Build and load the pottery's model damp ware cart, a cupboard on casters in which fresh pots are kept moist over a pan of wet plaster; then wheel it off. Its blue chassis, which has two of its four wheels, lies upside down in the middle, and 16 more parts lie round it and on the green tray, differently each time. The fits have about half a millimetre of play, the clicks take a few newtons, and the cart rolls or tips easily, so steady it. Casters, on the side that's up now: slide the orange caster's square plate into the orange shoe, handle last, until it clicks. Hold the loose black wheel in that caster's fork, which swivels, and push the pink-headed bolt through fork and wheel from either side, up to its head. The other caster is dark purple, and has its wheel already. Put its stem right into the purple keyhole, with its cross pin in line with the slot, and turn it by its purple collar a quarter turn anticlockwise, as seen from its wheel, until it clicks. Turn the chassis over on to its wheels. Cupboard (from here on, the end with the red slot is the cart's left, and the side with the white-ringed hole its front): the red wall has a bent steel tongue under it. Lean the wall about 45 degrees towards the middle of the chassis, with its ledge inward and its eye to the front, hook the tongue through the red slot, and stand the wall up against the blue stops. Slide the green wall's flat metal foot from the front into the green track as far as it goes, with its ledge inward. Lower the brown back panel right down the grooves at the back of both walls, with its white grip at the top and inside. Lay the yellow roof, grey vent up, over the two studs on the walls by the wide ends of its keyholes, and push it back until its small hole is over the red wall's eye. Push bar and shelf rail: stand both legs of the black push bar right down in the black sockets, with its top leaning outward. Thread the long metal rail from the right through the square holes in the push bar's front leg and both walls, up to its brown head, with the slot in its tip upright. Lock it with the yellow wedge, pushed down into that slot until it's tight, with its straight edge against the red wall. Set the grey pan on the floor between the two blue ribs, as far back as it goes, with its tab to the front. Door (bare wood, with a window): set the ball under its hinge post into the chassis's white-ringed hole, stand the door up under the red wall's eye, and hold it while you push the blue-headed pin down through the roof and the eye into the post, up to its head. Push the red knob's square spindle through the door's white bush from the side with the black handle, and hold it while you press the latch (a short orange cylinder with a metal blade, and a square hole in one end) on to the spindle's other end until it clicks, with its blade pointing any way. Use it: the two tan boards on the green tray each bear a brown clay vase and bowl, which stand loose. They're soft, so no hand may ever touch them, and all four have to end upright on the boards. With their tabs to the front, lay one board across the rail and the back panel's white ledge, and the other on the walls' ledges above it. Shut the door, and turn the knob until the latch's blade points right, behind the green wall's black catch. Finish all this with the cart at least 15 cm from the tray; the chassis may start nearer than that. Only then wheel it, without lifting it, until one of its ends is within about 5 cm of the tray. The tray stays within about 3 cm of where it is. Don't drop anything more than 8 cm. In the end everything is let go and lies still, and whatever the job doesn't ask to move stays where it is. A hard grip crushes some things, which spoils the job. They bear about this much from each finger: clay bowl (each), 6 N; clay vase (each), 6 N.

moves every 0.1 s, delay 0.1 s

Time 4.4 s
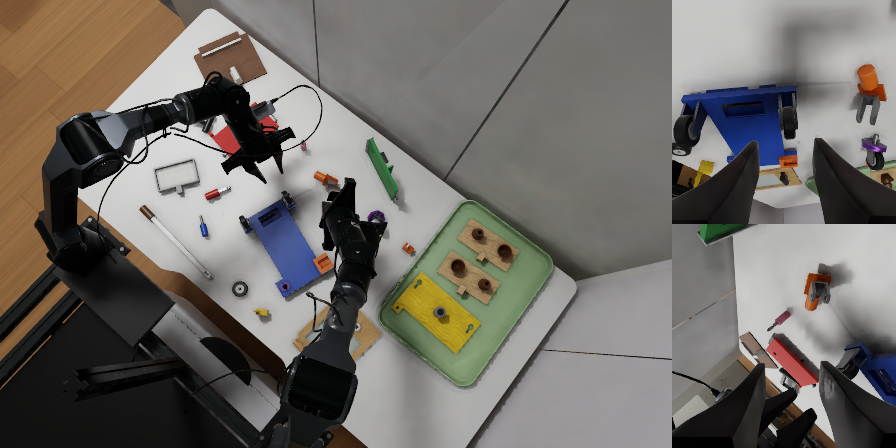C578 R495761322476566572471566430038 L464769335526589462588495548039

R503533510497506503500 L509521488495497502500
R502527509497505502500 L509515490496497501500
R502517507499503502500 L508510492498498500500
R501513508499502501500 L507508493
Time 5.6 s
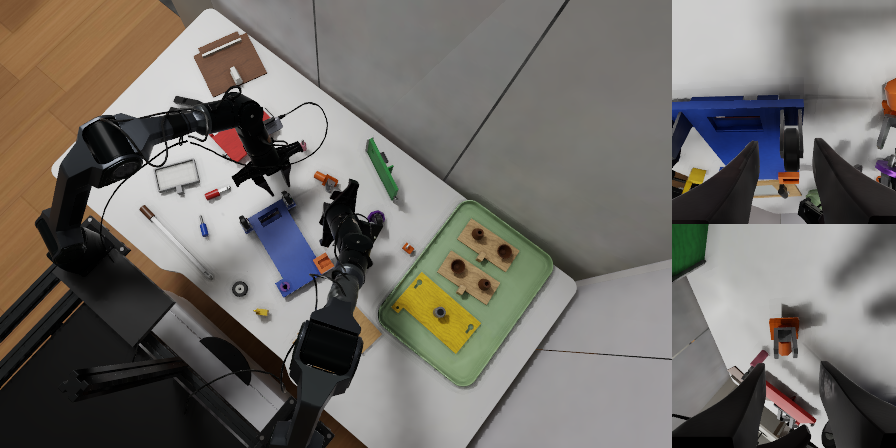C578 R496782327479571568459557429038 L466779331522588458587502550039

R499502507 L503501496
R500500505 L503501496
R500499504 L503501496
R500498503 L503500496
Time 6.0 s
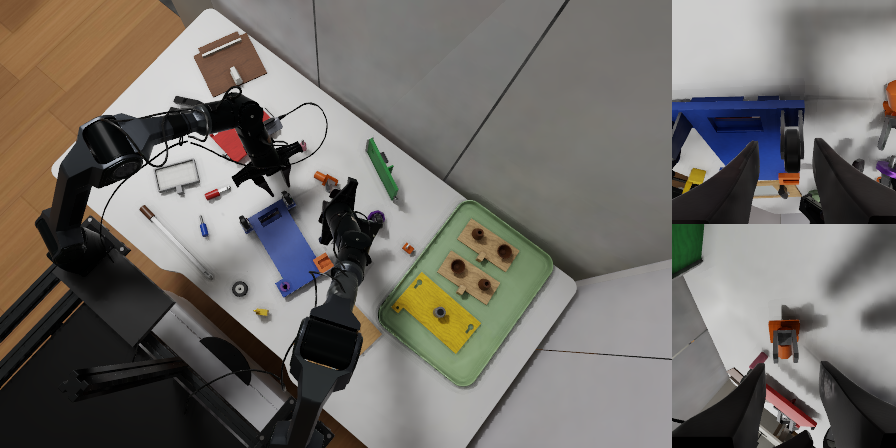C578 R496783328480571568459557429038 L466780331522588458587502550039

R500498503 L503500496
R501498503 L503500496
R501498503 L503500496
R500498503 L503500496
R501498503 L502500496
R500498503 L501501498
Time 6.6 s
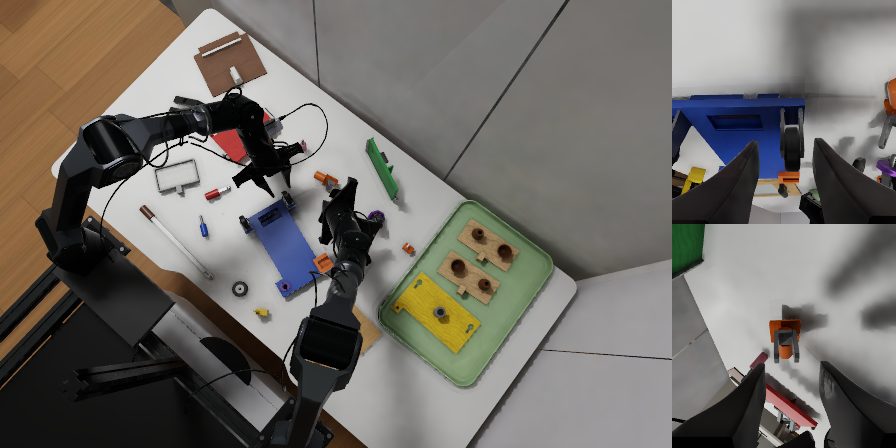C578 R496783328480570568459557429038 L467780330523587457586502550038

R500498503 L501501499
R500499503
R501499502
R501498502
R501498503
R501498503
R501498503
R500499502
R500499502
R501499502
R501499502
R500499502
R500499502
R500499502
R501499502
R500499502
R499504509501500499500
R498508515501501498500
R498508515
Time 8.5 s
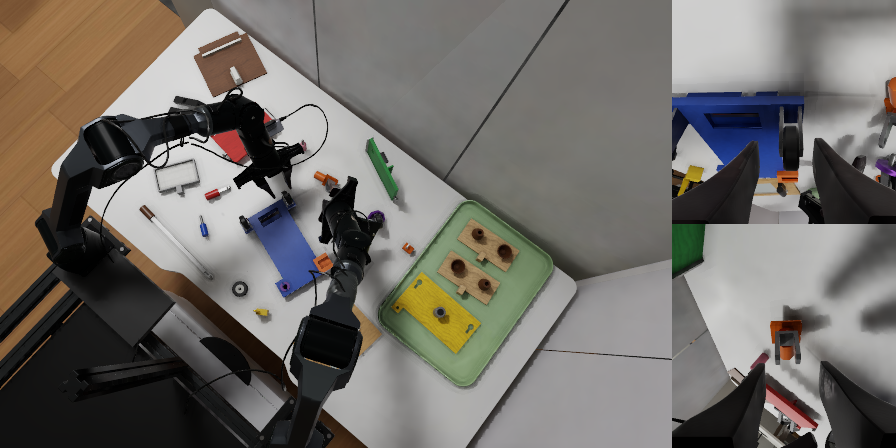C578 R496783329480570568459557429038 L467780330523587457586502551038

R498508514
R499507512
R499506512
R499505510
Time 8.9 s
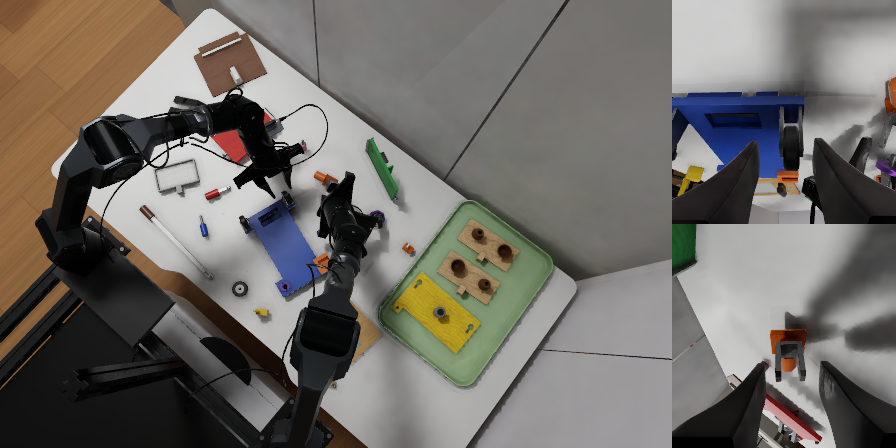C578 R495787333481571568459558429038 L467780330523587457586502551038

R499503509
R499503508
R499503509
R499504509
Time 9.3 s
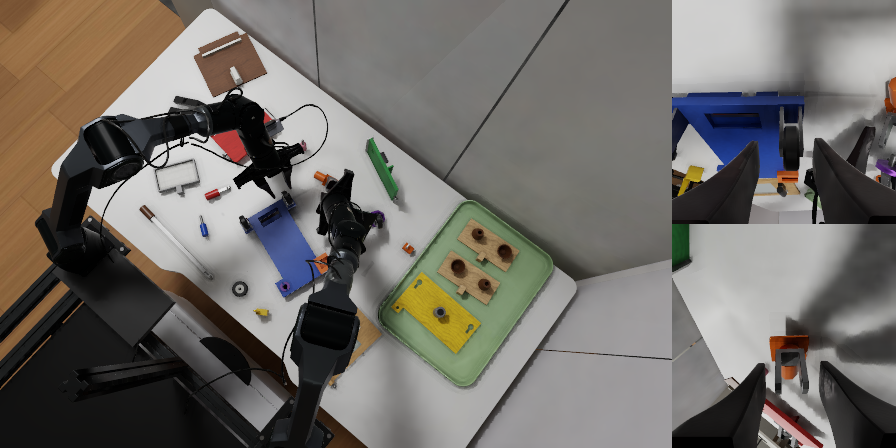C578 R495790335481571568460558429038 L467780330523587457586502551038

R499502507
R499500505501500500461
R500498503501501500461
R500497503502501500477
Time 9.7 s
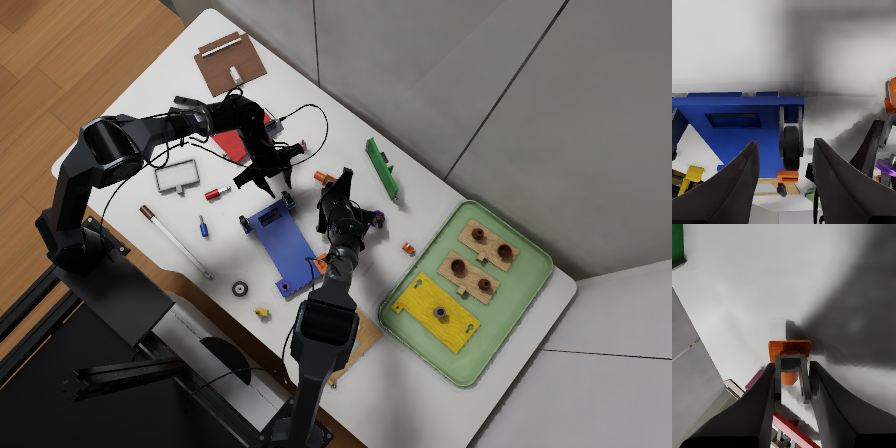C578 R494791336481571568460558429024 L467780330523587457586502551038

R500499501501500500480
R499500501501499500480
R499500500500499500480
hold
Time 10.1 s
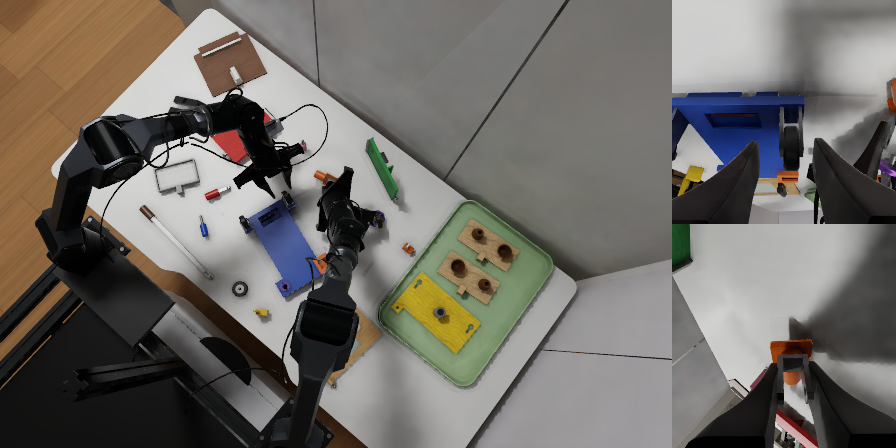C578 R494790337482570569459559430020 L467780330523587457586502551038

hold
hold
hold
R499492501
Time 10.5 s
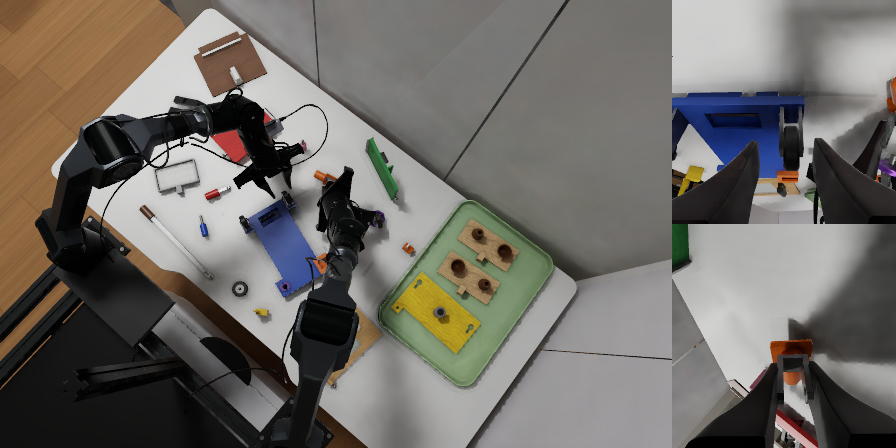C578 R494790337482570569459558430020 L467780330523587457586502551038

R499486501
R498474495501498499490
R497462490502497498490
R494455477501494495490
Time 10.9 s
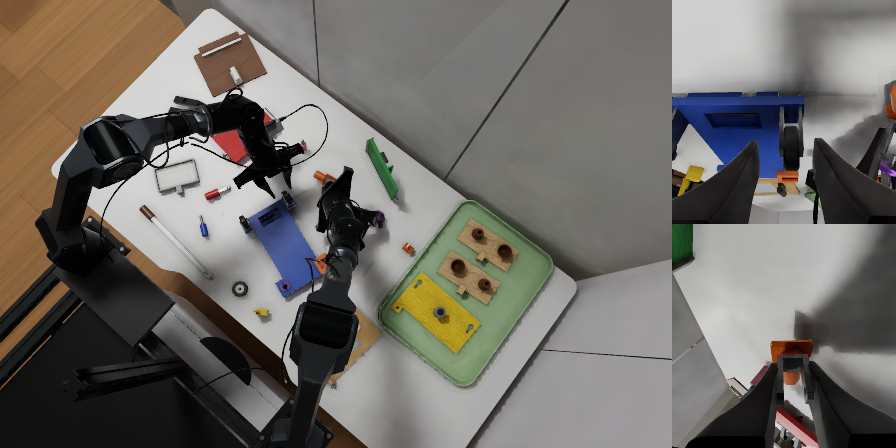C578 R494787336482571568460558429020 L467780330523587457586502551038

R490455465500492494490
R489462459500492494490
R488470459500492494490
R489475461500492494490
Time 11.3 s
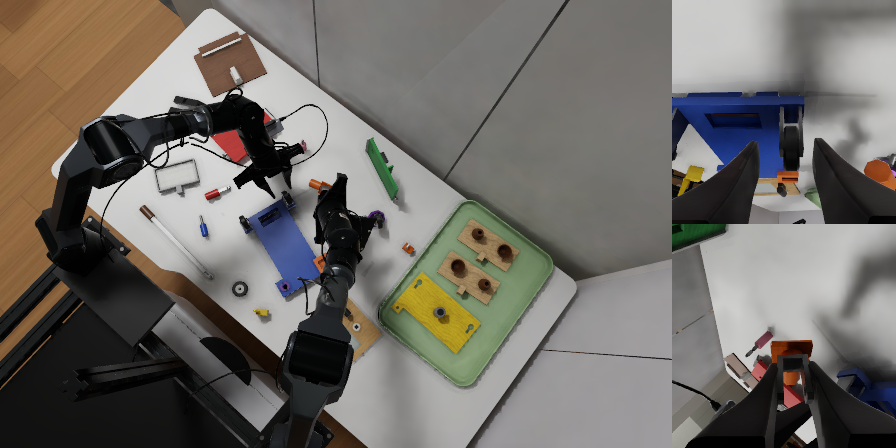C578 R492773326481572567469561427020 L467780330523587457586502551038

R492483473500494495490
R491485472500492495490
R489486468500491494490
R486485461500490493490
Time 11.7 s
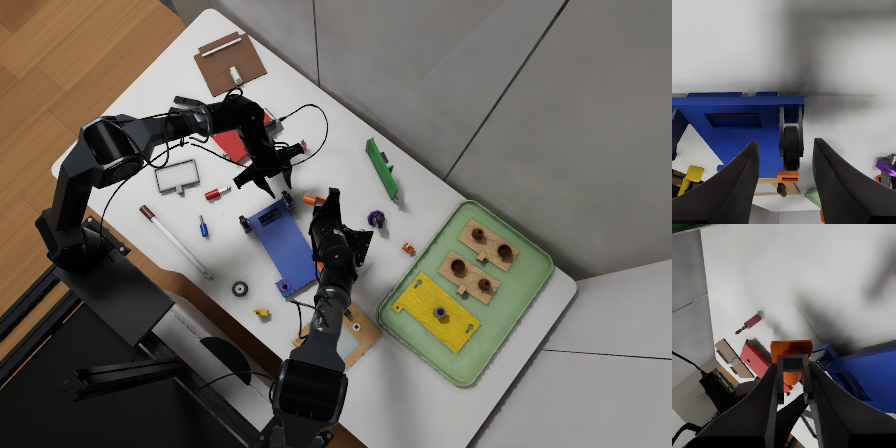C578 R490768317481573566476562425020 L467780330523587457586502551038

R485487459501486490490
R483490458501482488490
R487493470500485490490
R487496473500484490490
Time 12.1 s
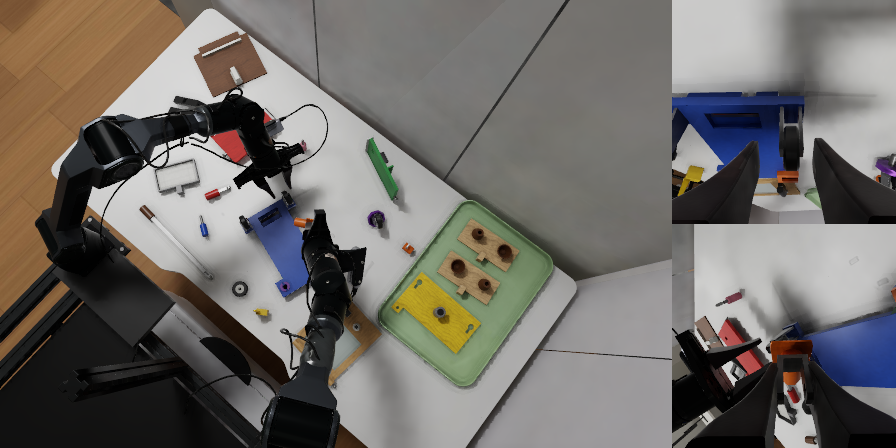C578 R485763303479575563494563423020 L467780330523587457586502551038

R486497472500482488490
R485499470501479487490
R485500470501478486490
R487502472501478486490
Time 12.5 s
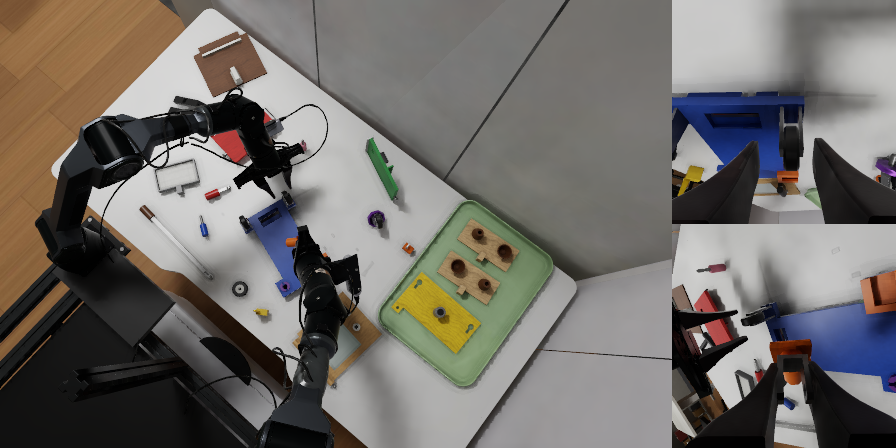C578 R481763295477577559514563423020 L467780330523587457586502551038

R488502474501478486490
R489503475500477485490
R490503476500477485490
R491504477500477486490
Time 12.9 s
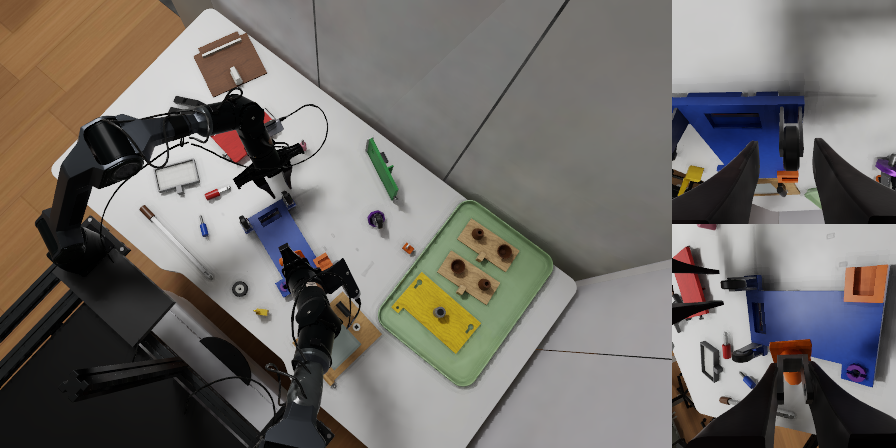C578 R477763286475581553544558431020 L467780330523587457586502551038

R492504478501477486490
R493504479501477487490
R494504480501477486490
R495505481501477486490
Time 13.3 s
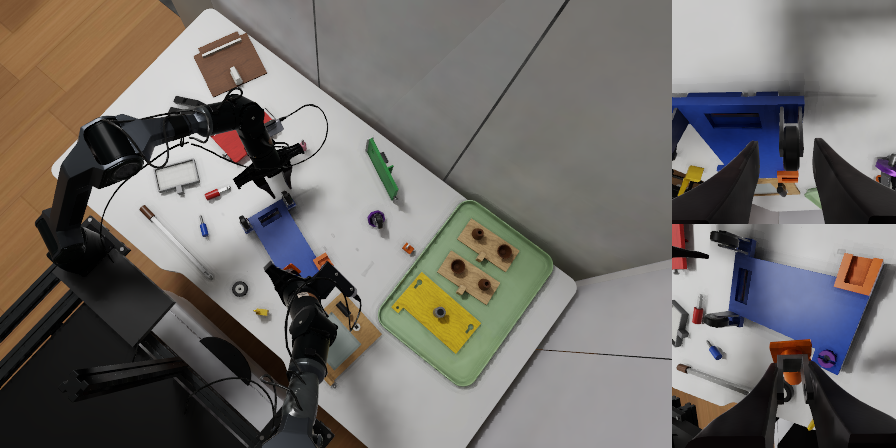C578 R474765279474584547564551443020 L467780330523587457586502551038

R496505481500477486490
R497505481500477487490
R498504482500477487490
R499505482500477487490
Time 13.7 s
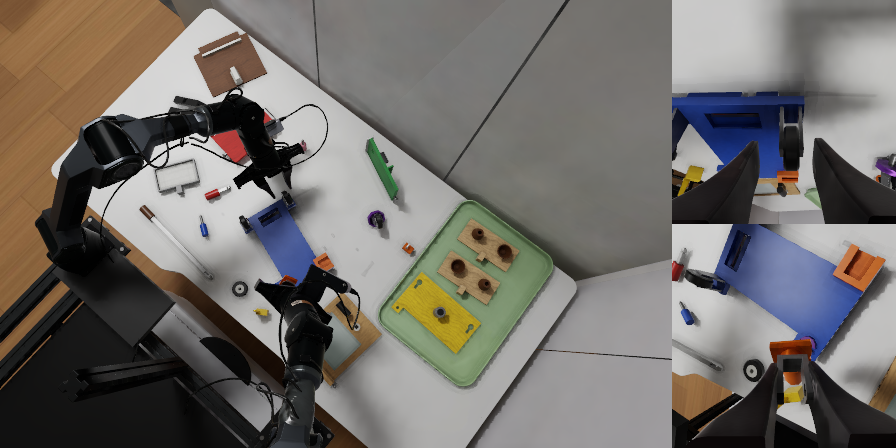C578 R473766274476588541583541461020 L467780330523587457586502551038

R499505483500477487490
R500504484500476487490
R501504485500477488490
R501503489500484491490
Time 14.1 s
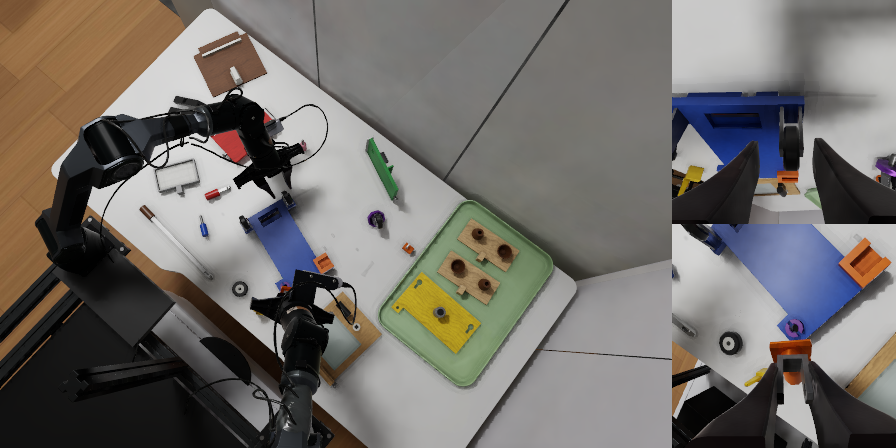C578 R473768268479592534595527487020 L467780330523587457586502551038

R501503490500485492490
R501502491500485492490
R502502491500485492490
R502502490500485492490
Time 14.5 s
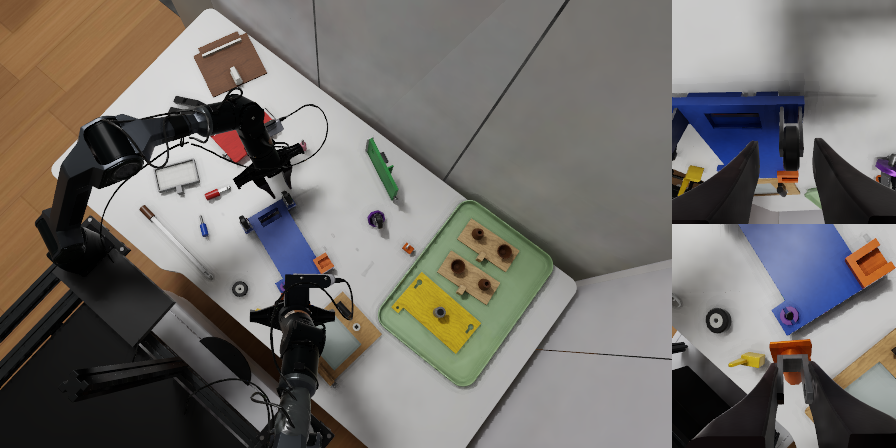C578 R473769265482593531598518503020 L467780330523587457586502551038

R503502490500484492490
R502502490500484492490
R501501493500489494490
R500501496500494497490
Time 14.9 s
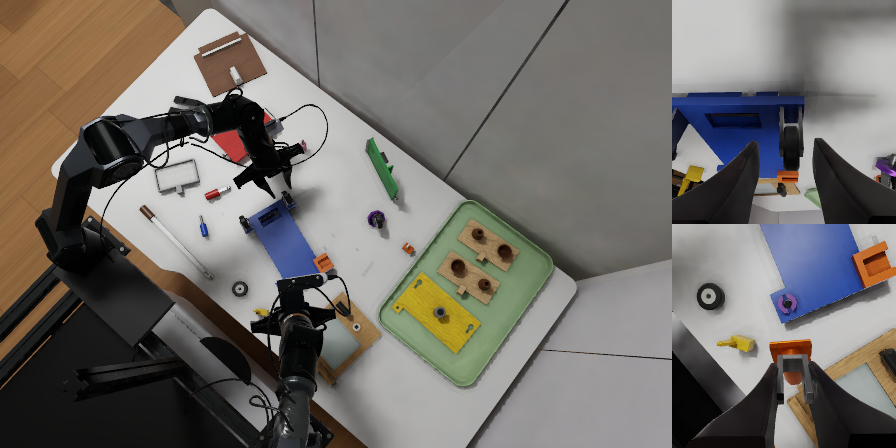C578 R474769262485595528598510519020 L467780330523587457586502551038

R500500498
hold
hold
R502501496500492496490
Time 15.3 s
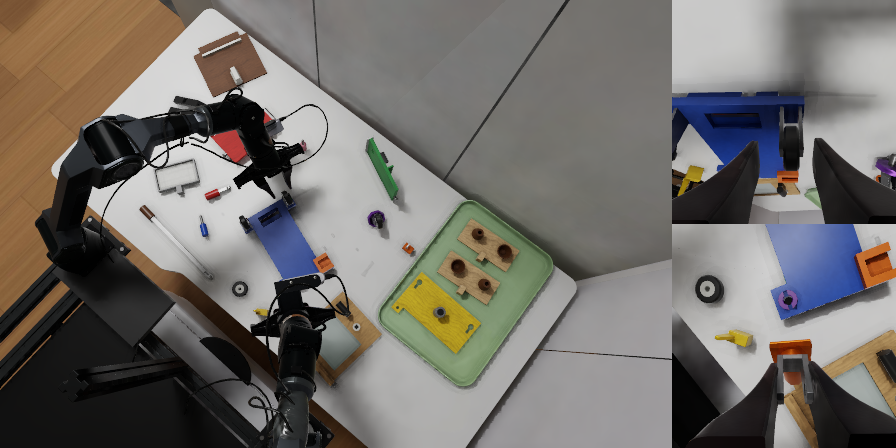C578 R474769262485595527597509522020 L467780330523587457586502551038

R504502493499485492490
R506503490499480489490
R507503489499478487490
R508502490499477487490
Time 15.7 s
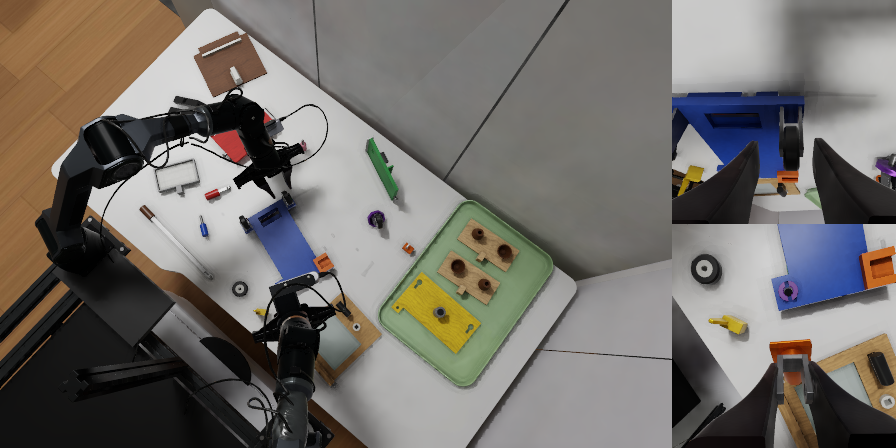C578 R475770260489596525593501536020 L467780330523587457586502551038

R509502491498477487490
R509502492498477487490
R510501493498477488490
R511500495498477488490
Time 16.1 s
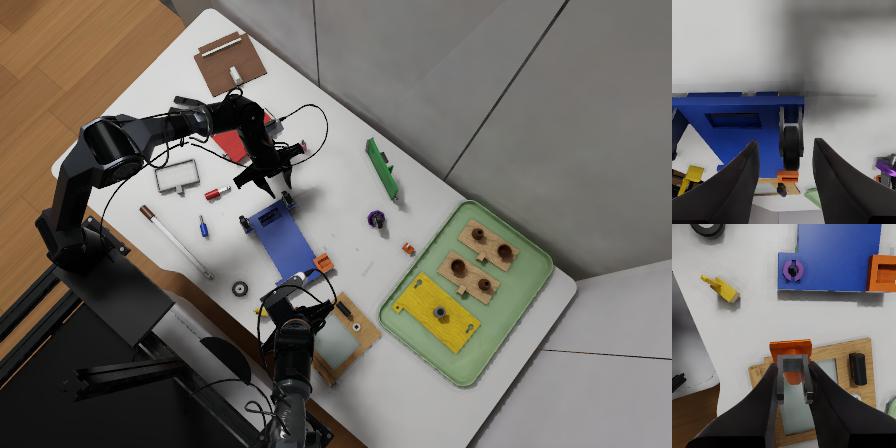C578 R478771257497598521581490558020 L467780330523587457586502551038

R511500495498477487490
R511499497498478487490
R512499498498478487490
R513499500497478487490
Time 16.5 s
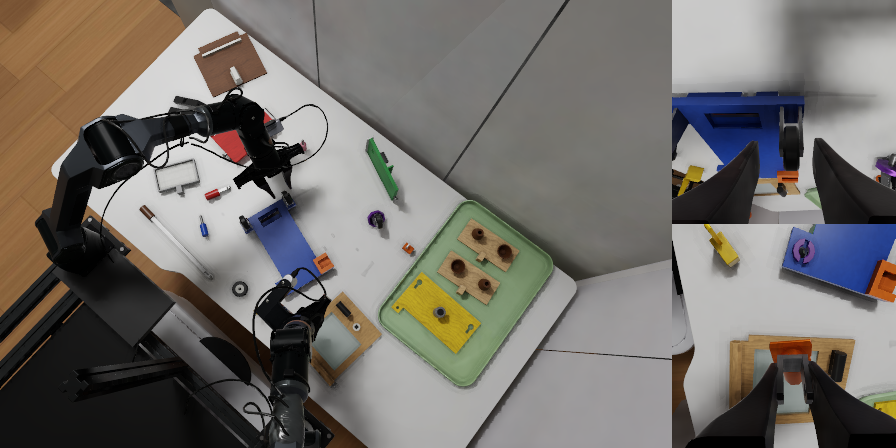C578 R481771256504598519564483575020 L467780330523587457586502551038

R513498502497478487490
R514497504497478487490
R514497506497478486490
R514497508497478486490
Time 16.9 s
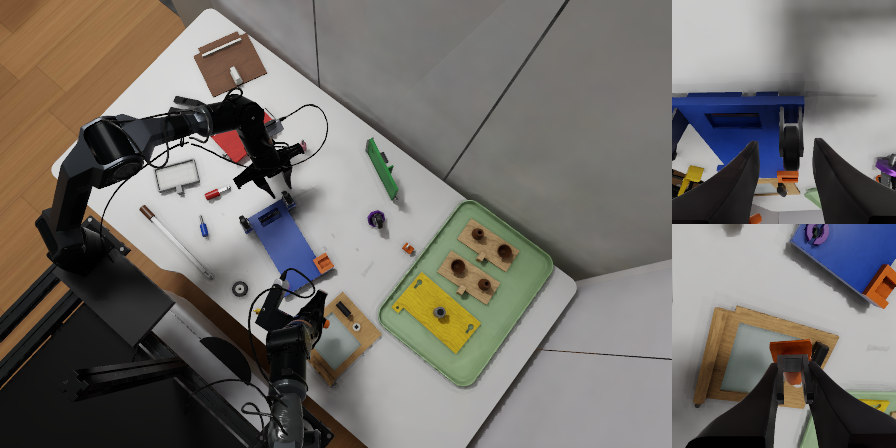C578 R486770255514597518539478589020 L467780330523587457586502551038

R514497510496478486490
R514497512496478486490
R514497514496478486490
R515497517495479486490
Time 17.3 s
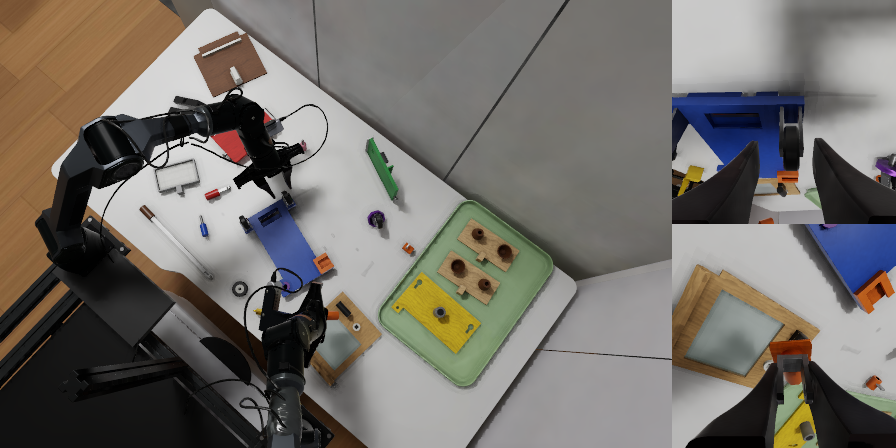C578 R490770258524595520512477596020 L467780330523587457586502551038

R515497520495479486490
R515498526495479486490
R516499530495479486490
R515503536495481487490
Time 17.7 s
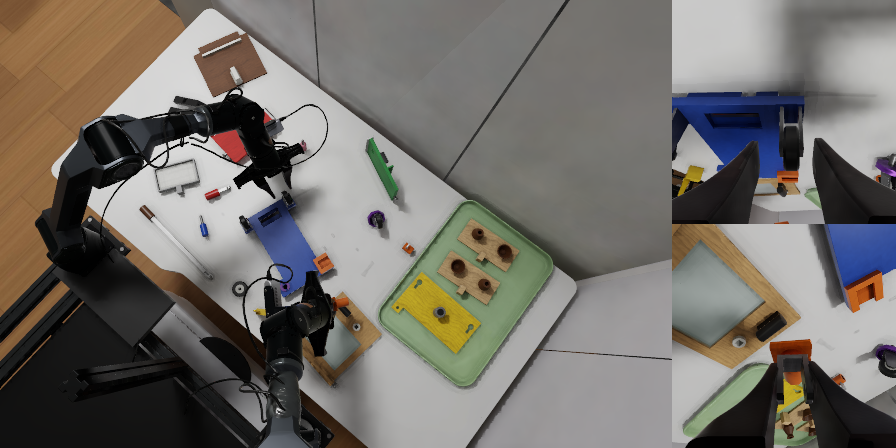C578 R495769265533592521486482597020 L467780330523587457586502551038

R514507540496484489490
R513509540497487491490
R512514540498489493490
R511517541498490495490
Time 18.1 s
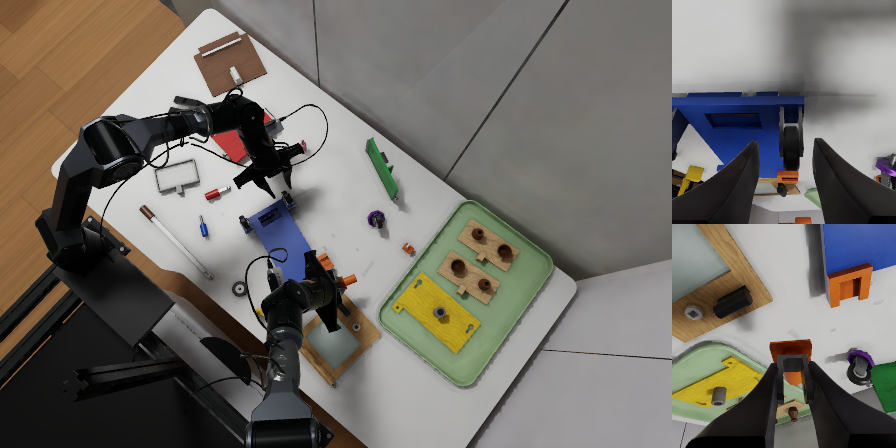C578 R499772276540589523468491594020 L467780330523587457586502551038

R511520542498490495490
R508514529499493497490
R507515525499493497490
R506516524499494497490
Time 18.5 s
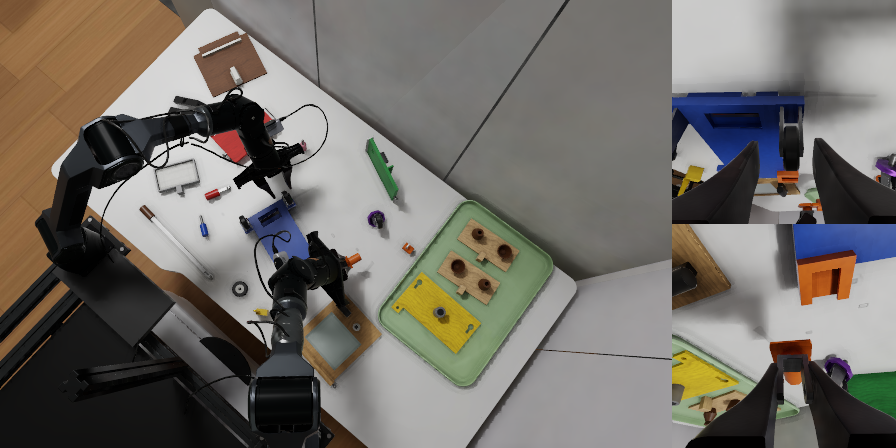C578 R502778287542587524459495591020 L467780330523587457586502551038

R506518525499494497490
R505514520499495498490
R502512516499495499490
R499511512500496499490
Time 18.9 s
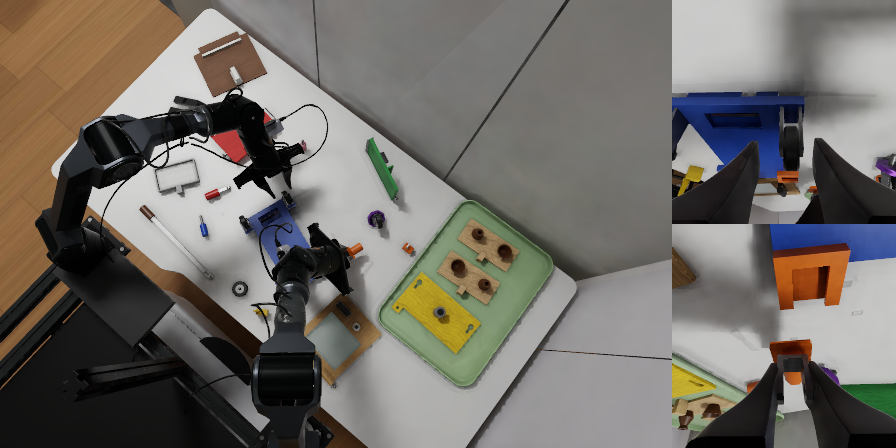C578 R504783293543587525453498588020 L467780330523587457586502551038

R498511510500496499490
R497509509500497499490
R497507509
R495504505
